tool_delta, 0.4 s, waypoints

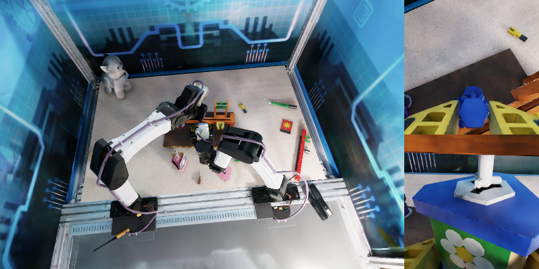R -27 915 527, -14 10 99, 99 -3 14, 54. L -26 765 532, 31 71 63, 90 0 -44, 21. Camera 982, -2 89 47, 100 2 0

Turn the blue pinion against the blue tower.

R505500500500502503459 L499500499499500500479
